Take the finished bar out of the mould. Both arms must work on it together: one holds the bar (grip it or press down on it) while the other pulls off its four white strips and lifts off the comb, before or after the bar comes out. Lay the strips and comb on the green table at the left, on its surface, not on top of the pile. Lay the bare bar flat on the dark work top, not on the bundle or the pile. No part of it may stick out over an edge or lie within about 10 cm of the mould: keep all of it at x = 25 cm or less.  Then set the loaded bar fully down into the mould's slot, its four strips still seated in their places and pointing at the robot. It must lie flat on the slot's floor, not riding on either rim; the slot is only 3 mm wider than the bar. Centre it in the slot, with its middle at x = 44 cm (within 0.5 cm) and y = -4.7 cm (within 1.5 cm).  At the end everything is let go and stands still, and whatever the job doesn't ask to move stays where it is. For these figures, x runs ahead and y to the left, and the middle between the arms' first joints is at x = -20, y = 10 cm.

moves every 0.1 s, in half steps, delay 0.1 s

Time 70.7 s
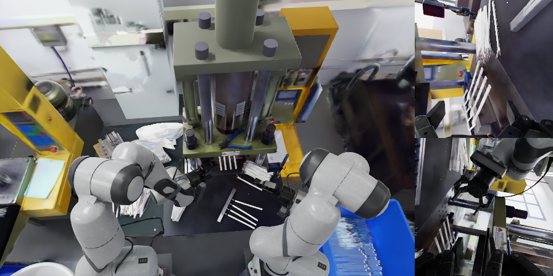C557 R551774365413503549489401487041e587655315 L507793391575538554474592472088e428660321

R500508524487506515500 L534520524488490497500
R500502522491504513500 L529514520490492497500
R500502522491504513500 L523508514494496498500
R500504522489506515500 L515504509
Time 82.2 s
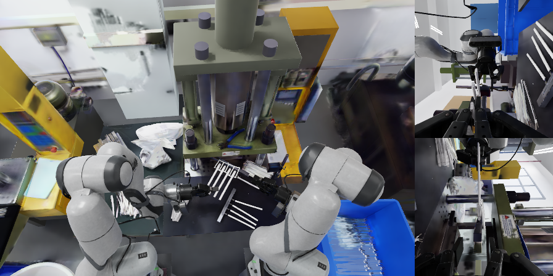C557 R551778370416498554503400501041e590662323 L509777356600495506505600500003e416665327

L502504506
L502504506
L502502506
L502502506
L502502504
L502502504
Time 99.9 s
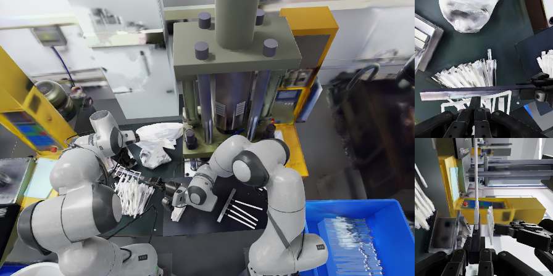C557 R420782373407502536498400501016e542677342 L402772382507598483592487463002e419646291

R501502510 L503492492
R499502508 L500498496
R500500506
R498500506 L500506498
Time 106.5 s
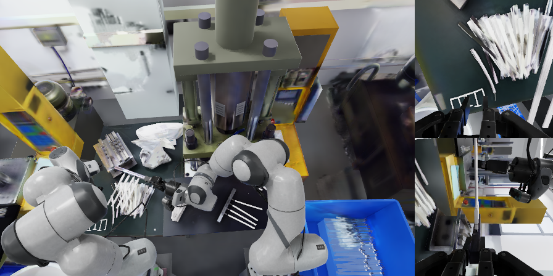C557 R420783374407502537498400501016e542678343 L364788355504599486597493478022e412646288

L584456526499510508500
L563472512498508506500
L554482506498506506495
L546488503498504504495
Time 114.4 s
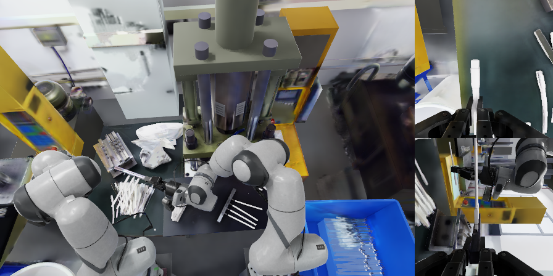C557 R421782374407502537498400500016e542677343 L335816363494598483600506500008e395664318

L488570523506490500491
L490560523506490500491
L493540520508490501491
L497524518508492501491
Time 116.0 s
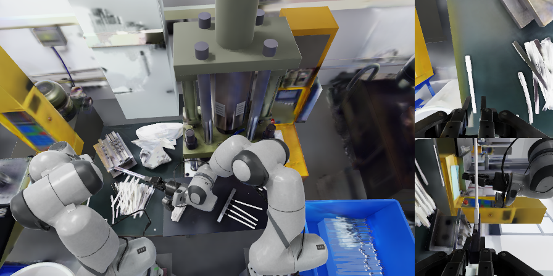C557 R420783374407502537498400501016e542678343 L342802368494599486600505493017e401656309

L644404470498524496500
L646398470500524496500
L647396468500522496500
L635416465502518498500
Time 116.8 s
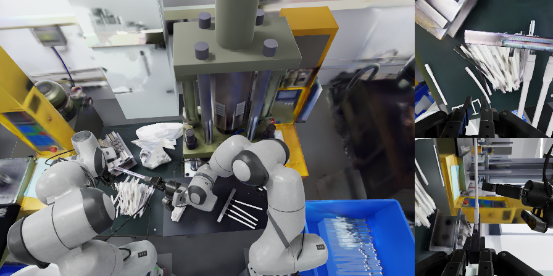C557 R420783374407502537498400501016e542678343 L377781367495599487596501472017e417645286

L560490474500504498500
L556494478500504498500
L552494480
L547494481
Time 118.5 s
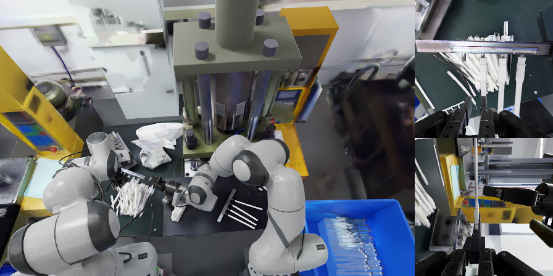C557 R421783374407502538498400501016e542678343 L391780364495599487594500465017e421644279

L506496494
hold
hold
hold
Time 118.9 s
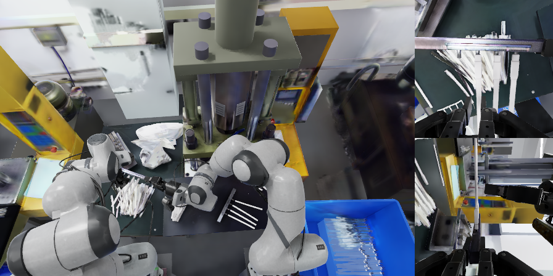C557 R421783374407502538498400501016e542678343 L393779362495599487594500466017e421644277

L498504502
L498504502
L498504502
L498504502
L498504502
L498504502
L498504502
L498502502
L498502504
L498500504
L498500504
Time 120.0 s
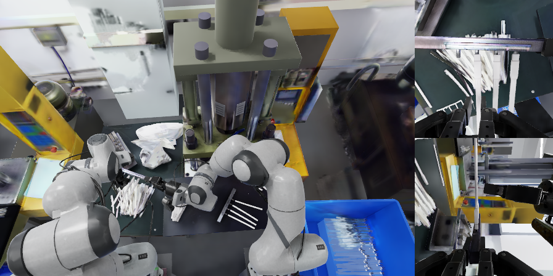C557 R421783374407502538498400501016e542678343 L393780362495599487594500466017e421644277

L498498506
L498498506
L498498504
hold
hold
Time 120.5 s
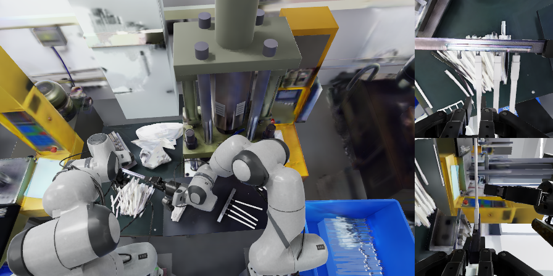C557 R421783374407502538498400501016e542678343 L393780363495599487594500466017e421644277

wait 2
L500518498
L500536498
L500542498
L498542500
L498530500
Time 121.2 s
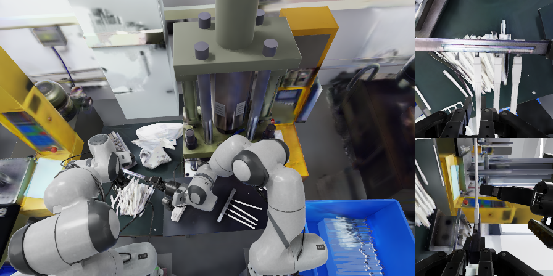C557 R421783374407502537498400501016e542678343 L393783363496599486594499466017e421644280

L498518500
L498508498502502502482
L498502498504502502482
L496502496504502502486
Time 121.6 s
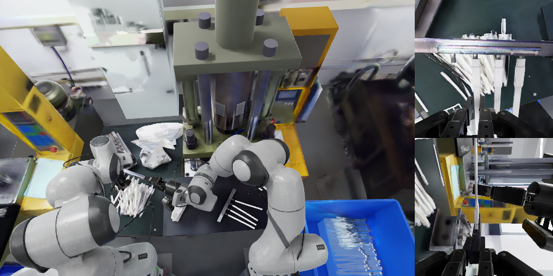C557 R421783374407502538498400501016e542678343 L393786363496599485594499466011e420645283

L495502492504502502491
L488500477504502502491
L483500463504502502491
L472498440
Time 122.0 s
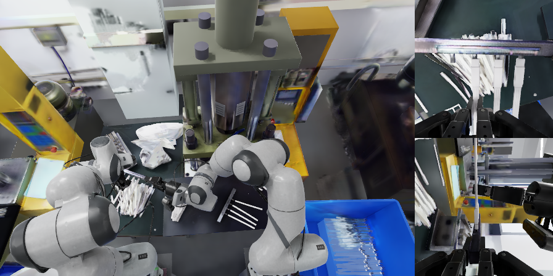C557 R421783374407502537498400501016e542678343 L393786362496599486594499465008e420645282

L464496417
R503496508 L439506432502496502491
R507498517 L417518448500490502491
R514498527 L410526466500488504491
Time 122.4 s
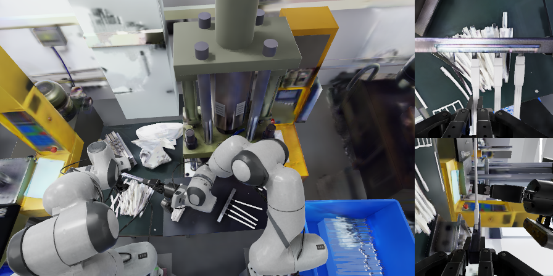C557 R418783370406502535498400501016e541678343 L391786357496599487594500466008e420644279

R520498533500508500490 L389536480500482504491
R526498536500508502490 L368544491500480506491
R528500530500508500490 L356550502500476506491
R532500530500508500490 L366542501498478506488
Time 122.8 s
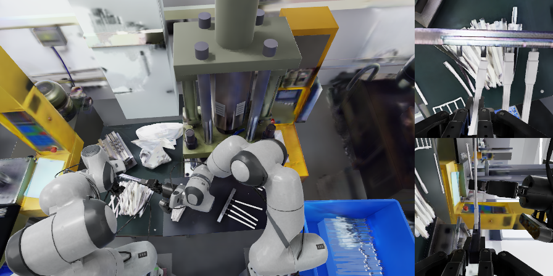C557 R416783370406502534498400501016e540679343 L385789356497599488596500471013e419644281

R538498533500508500490 L351544506497476508486
R544496535502510500490 L337546509499474508484
R548494535502510502490 L347538505499476508482
R553496538502510500490 L360532500499478508480
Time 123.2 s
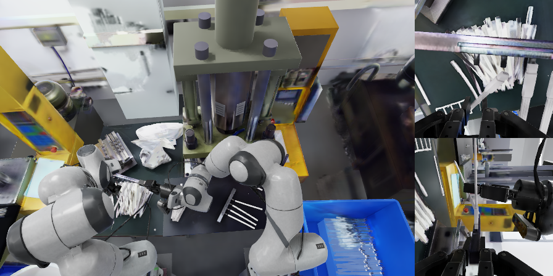C557 R414783369406502533498400501016e540679344 L378793358497599487597500477015e415646288

R550498534500510500490 L370534497498480506490
R531496516 L425526505498490504500
R508492497 L435532517500492504500
R493492485 L500500500500500500500
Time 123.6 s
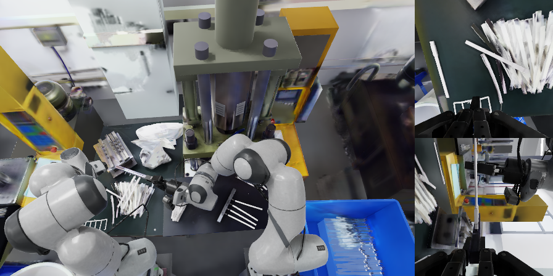C557 R422783376408502538498400502016e543679344 L360797357496599486599503488000e409648295

R489494487 L500500500
R488498493 L508494497
R494500500 L506492496
R500504506 L506492496
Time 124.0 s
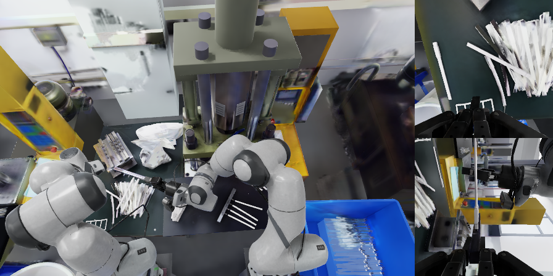C557 R420782373407502536498400500016e542677343 L359798358496599486599503489000e408649298

R501506510 L506492496
R501504510 L506492496
R499502508 L506492496
R498502504 L506492496
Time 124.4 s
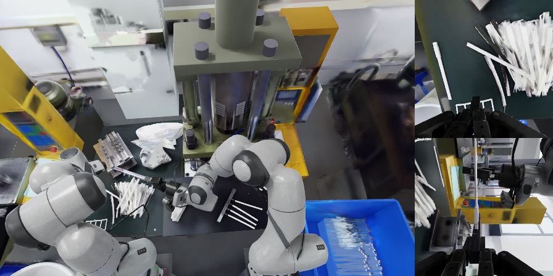C557 R421782374407502537498400501016e542677343 L359798358496599486599503489000e408649297

R496500502 L506494496
R496500502 L506494496
R496500502 L506496494
R496500502 L506498494
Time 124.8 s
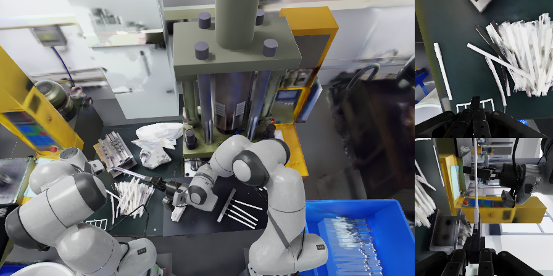C557 R421782374407502537498400501016e542677343 L359798358495599487599503488000e408649297

L506500496
L504500498
hold
hold
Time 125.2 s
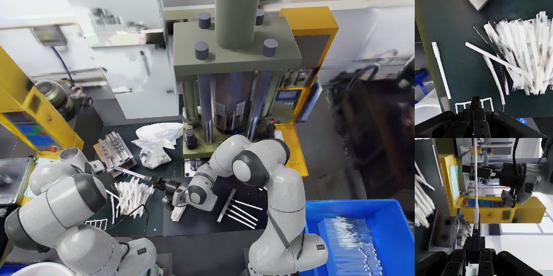C557 R421782374407502537498400501016e542677343 L359797358496599486599503488000e409649296

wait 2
L500508506500488500500
L499514510502480502500
L499526518502464502514
L496536526504454502505
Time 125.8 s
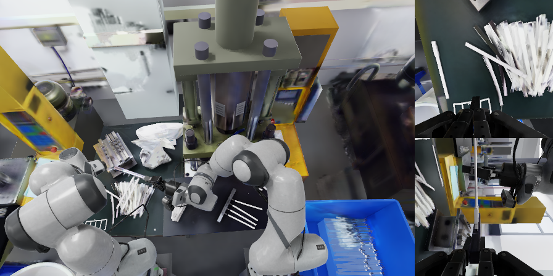C557 R421782374407502537498400501016e542677343 L360798358497599487600502493001e409649297

L494546534504448502505
L489554539504444504500
L485558545504444504506
L483558547504442504500
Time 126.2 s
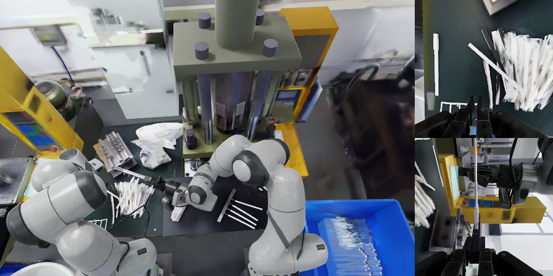C557 R421782374407502537498400501016e542677343 L362801360501599488598501517008e408650300

L483558547504442504506
L481558547504442506500
L481558547504442506507
L481558547504442506500
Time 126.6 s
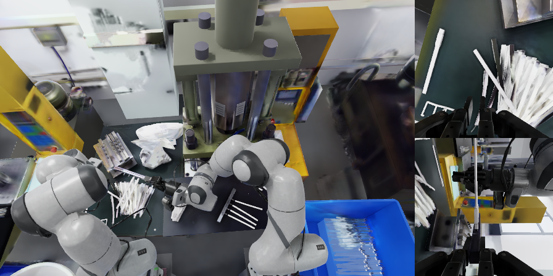C557 R420782374407502537499400502016e542677343 L362807364504599491590501544015e406653306

L481560545504442506505
L481558543504446506500
L481548537504458504500
L482544533504464504500
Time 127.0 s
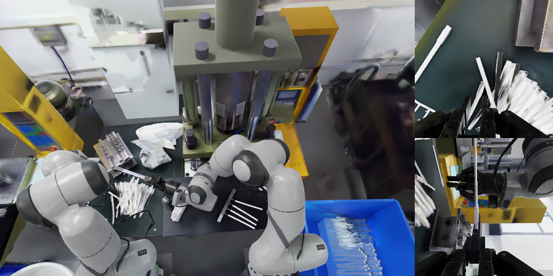C557 R420782374407502537498400502016e542677343 L362812368505600493576500565020e404657312

L480540531504466506500
L480538531502468506500
L482536529502470506500
L482536529502472506505
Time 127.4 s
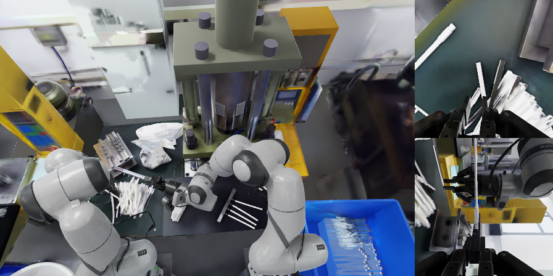C557 R420782374407502537498400502016e542677343 L362815370506600495565500576020e403659315

L482536529504472506505
L482536527504472506500
L480532523502480504500
L481528519502486504500
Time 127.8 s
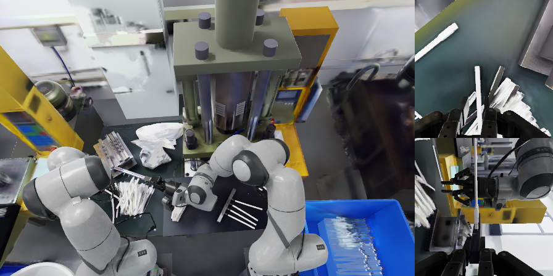C557 R420782374407502537498400502016e542677343 L362817372506600497556499583025e403660317

L481524517502490504500
L481520515502492506500
L483520513502494506500
L483520513500494506500
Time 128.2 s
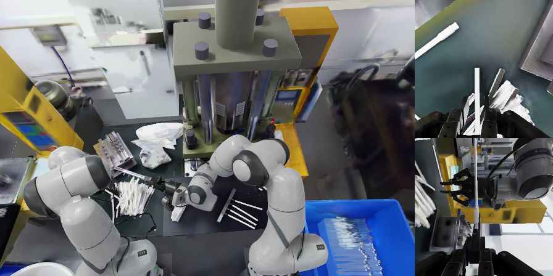C557 R420782374407502537498400502016e542677343 L362818373506600497553499585025e402661318

L485518511
L489514507
L492508505
L496502502
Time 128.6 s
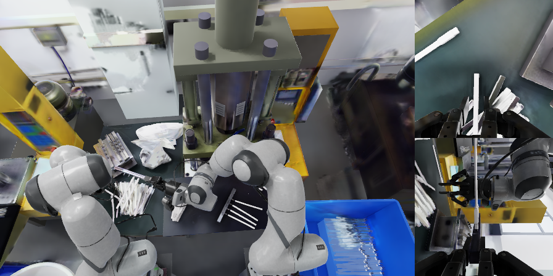C557 R420782374407502537498400502016e542677343 L360821375505600497551500586025e402663320

hold
L498494496
L500494496
L500494494
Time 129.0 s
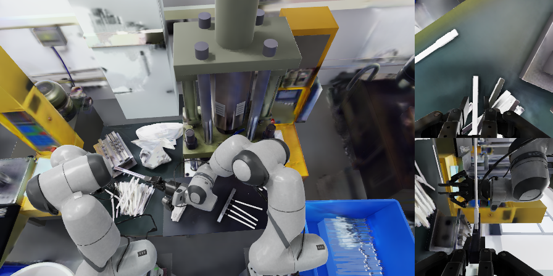C557 R420782374407502537498400502016e542677343 L360821375504600497551501586025e402664321

L500494494
L500494496
L500494496
L500496496
L502496496
L502496496
L504496496
L504496496
L504498496
L504498494
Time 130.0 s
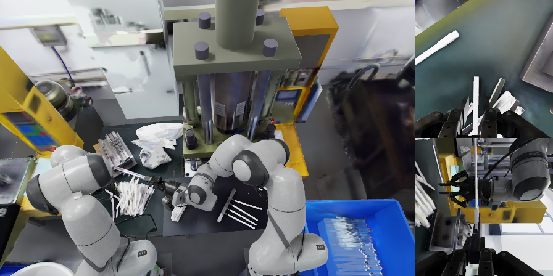C557 R420782374407502537498400501016e542677343 L359821375504600497551501586025e402664321

L502498496
hold
hold
hold
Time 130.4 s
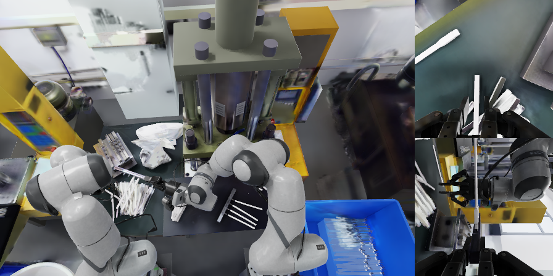C557 R420782374407502537498400501016e542677343 L360820375504600497551501586025e402663321

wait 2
L496516496500504498500
L490530493
L490542493
L490552497
L492554503
L491552511
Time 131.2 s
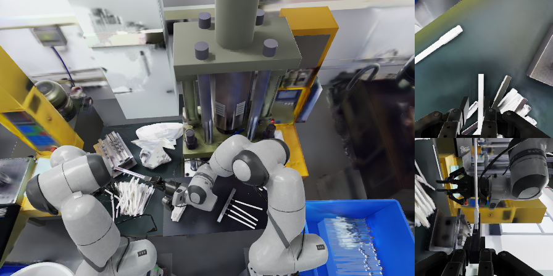C557 R420782374407502537498400501016e542677343 L360823372505600495552502585025e401664322

L493544516
L491536519
L490530521506502500500
L488526521506502500500
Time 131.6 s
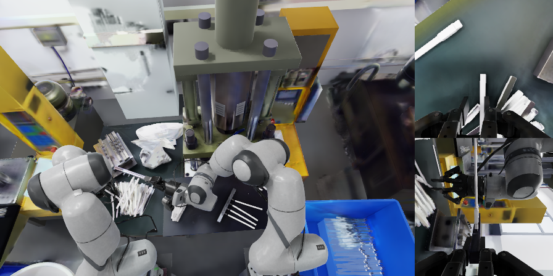C557 R420782374407502537498400501016e542677343 L360826371504600495553502585025e400666324

L491524519
L491524519
L492522522504500498474
L495520520504500498474
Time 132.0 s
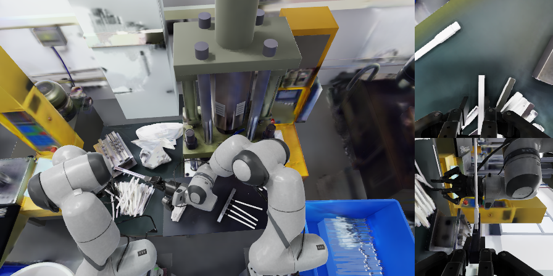C557 R420782374407502537498400501016e542677343 L360827372504600496553502585024e400667324

L495498516502500500478
L495476512502500500488
L497456508502500500492
L500442504502500500492
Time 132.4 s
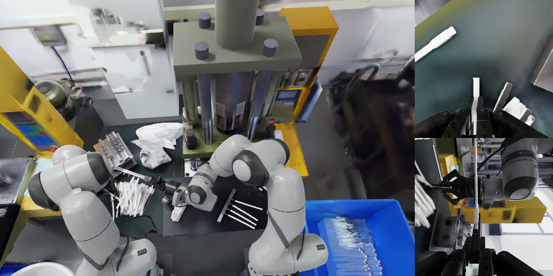C557 R420782374407502537498400501016e542677343 L359828374504600497553501585008e399668325

L502446498500500498492
L505458492
L507472486
L509482483
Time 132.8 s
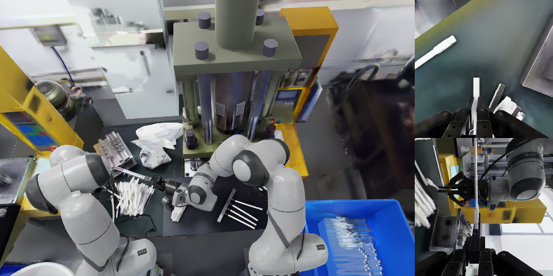C557 R420782374407502537498400501016e542677343 L358823376504600499553499585008e400665322

L509486483
L509488483
L507486486
L505488490
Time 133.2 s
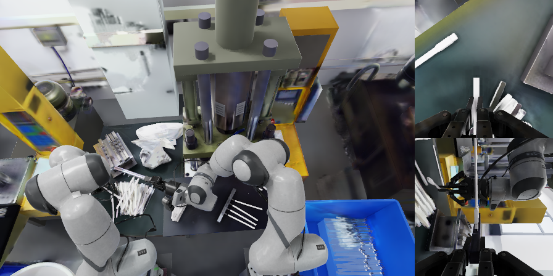C557 R420782374407502537498400501016e542677343 L358822375505600498553499585008e400664321

L504492494
L502496498
hold
hold
